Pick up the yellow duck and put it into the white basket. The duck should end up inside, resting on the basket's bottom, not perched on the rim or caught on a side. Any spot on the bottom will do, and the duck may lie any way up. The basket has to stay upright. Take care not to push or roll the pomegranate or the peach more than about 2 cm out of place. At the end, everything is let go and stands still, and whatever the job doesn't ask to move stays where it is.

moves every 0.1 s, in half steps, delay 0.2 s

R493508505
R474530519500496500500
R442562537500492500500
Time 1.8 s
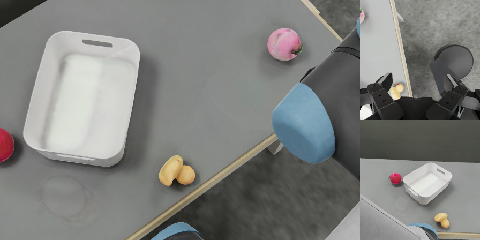C568 R556690315501600500544499410085

R399602555500488500500
R355638563500484502500
R313666557500480502500
R344636538500484502500
R321646519500482502500
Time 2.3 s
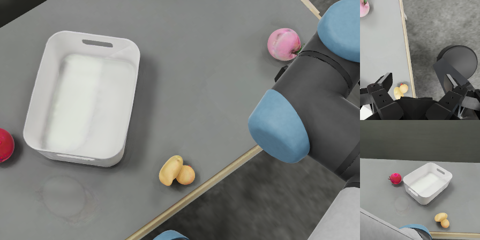C568 R546700322501600500548500412085

R307650496500480502500
R291658475498480502500
R334626471498484502500
R343618457498486502500
R365600449498488502500
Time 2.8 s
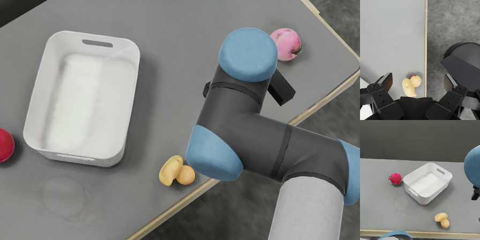C568 R518722325501600501556500417085

R393582452498490502500
R424558460498492502500
R454538473
R475522483
R488514489
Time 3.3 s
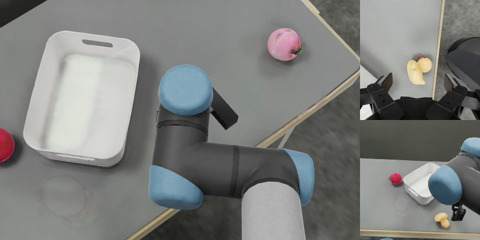C568 R500735320500600500561500421085

R493508493
R495506493
R497506493
R499504496
hold
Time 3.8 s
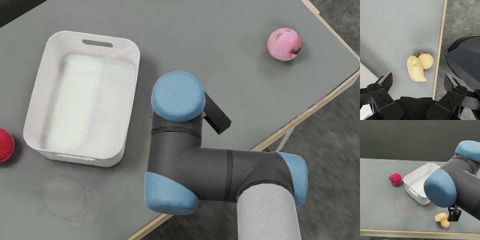C568 R497737318500600500562500422085

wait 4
R501510504
R502540509
R504578511502502498500
R506614509
R505636503
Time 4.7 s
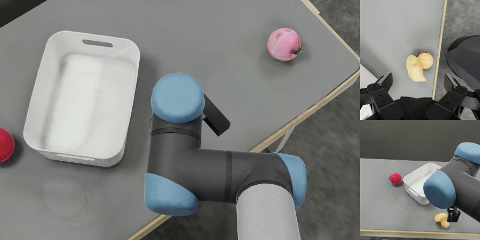C568 R497739318500600500562500422085

R505636495500504500500
R504612491
R504578491
R504546493
R503524496
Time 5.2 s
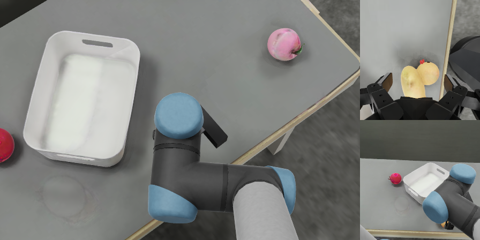C568 R498757319500600500561500421085

R502510498
R500504500
hold
hold
R500500500500500500460
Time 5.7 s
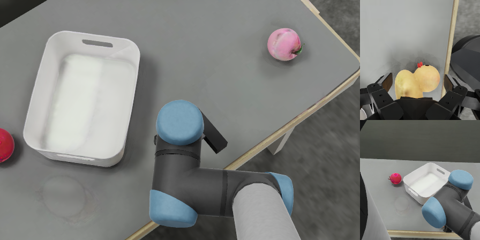C568 R498762318500600500561500421085

R500498500500500500460
R500498500500500500460
hold
R500498500500500500460
R500498500500500500460
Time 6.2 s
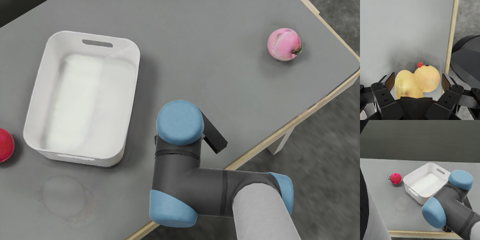C568 R498762318500600500561500420070

R500494498500500500460
R500494500500500500460
R500494500500500500460
R500496500
hold
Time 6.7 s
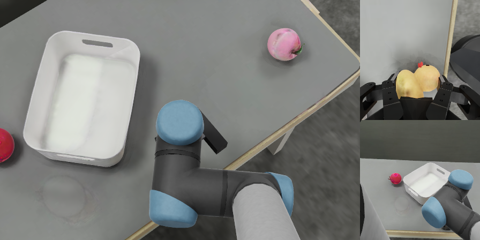C568 R498761318500600500561500420056

hold
R502498502
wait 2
R496490511
R483468533
R463432564
R437386591
R409340606
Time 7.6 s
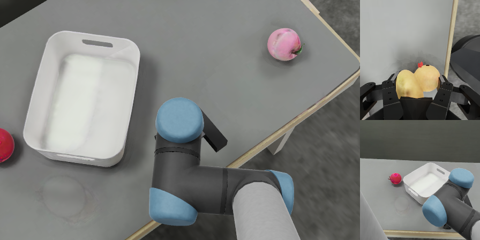C568 R497759319500600500560500420056

R387298608
R405332579
R396316563
R394312542
R397316526
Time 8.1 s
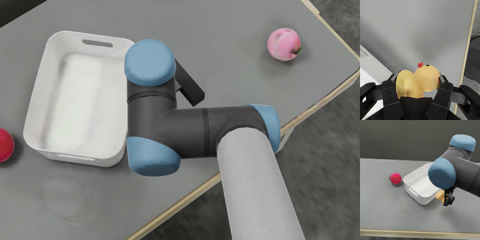C568 R485737334500600500560500420056

R414344513
R440390504
R464434499
R480466498
R490484498
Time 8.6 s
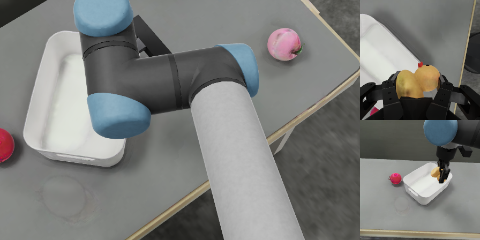C568 R472713338500600500560500420056

R494494499
R496498499
hold
hold
hold
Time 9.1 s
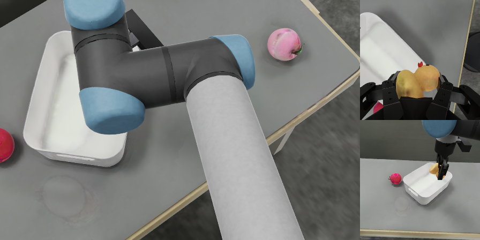C568 R470710338500600500561500420056

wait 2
R494512509
R477542532
R453590562
R428644588
R404694601
R418666582
R412690574
R411698560
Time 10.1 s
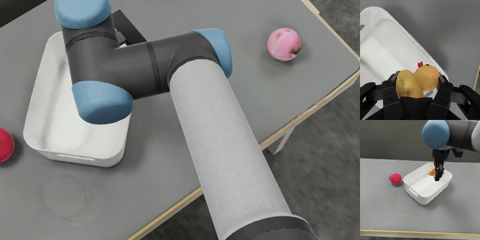C568 R463725348500600500561500420056

R413700548
R428672535
R449622520
R469576510
R485542505
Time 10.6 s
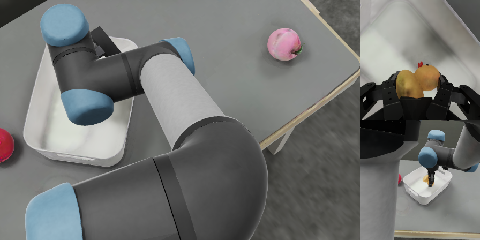C568 R450752357500600500561500420056

R494520501
R498510500
hold
R502496500
R502494498
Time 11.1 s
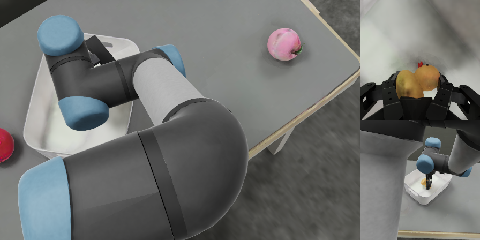C568 R447760358500600500561500420056

R502494498
R502494498
R502494498
R502494498
R504494499
R504494499
R504494499
R502494498500500500529
R502492498500500500529
R502492498500500500529
R504492499500500500529
R504492499500500500529
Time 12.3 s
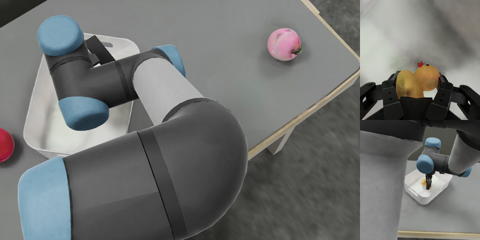C568 R447760358500600500561500420056

R504492499500500500515
R504492499
R502492498
R502494500
hold
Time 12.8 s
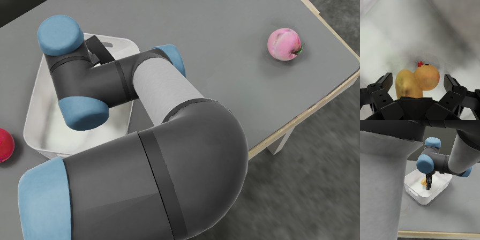C568 R447760358500600500561500420084

hold
hold
R500482502
R498434508
R496370509
R496310507
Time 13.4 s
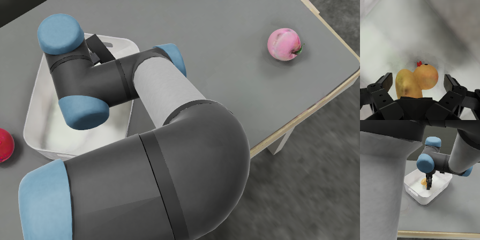C568 R447759357500600500561500420084

R500282502
R501304494
R501356494
R501410494
R500452498
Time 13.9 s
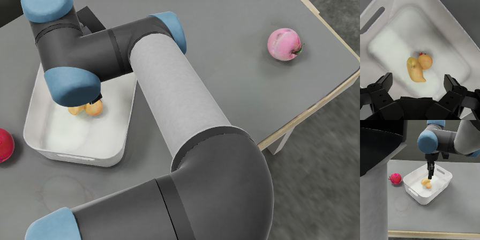C568 R447734358500600499561500420084

R500476500
R500488502
R498494502
R498498502
R498500502
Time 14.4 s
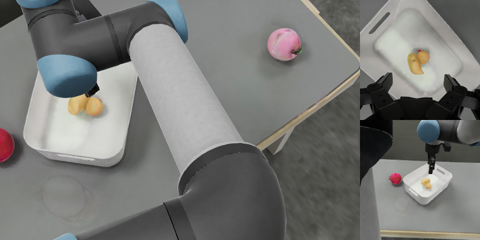C568 R447726357500600499561500420084

hold
hold
hold
hold
hold
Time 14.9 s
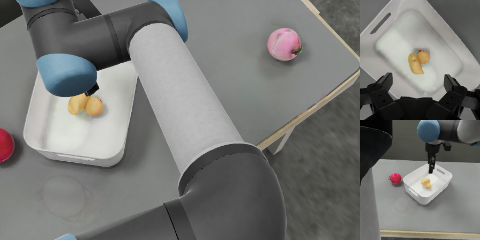C568 R447725358500600500561500420084

hold
hold
hold
hold
hold
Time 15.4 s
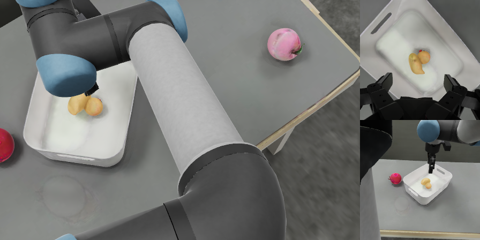C568 R447725358500600500561500420084

hold
hold
hold
hold
hold
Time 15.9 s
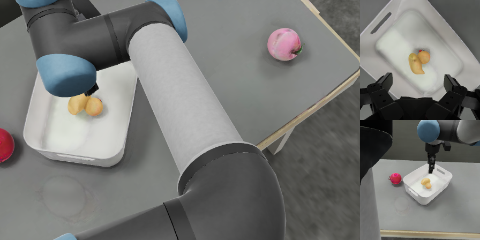C568 R447725358500600500561500420084

done
